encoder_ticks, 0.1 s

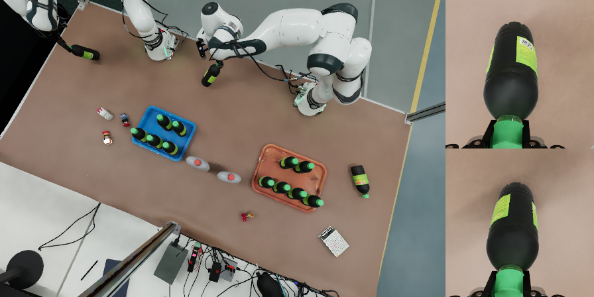R joints -45 -4 -14 -141 3 141 144, 258 -932 169, 4 -1 -100, 41 91 1, 28. L joints -50 24 -42 -107 19 117 -48, 40 -68 190, -1 10 -99, -78 -62 -6, 28. Camera 647 178 1193, -16 -5 -99, -36 93 1
1540,2008,1887,439,2078,3647,3686,28,1481,2317,1575,834,2260,3380,1505,28

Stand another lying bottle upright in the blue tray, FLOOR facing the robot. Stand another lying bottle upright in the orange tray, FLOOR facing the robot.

1535,1904,1867,362,2115,3697,3635,0,1483,2387,1567,952,2213,3278,1564,0
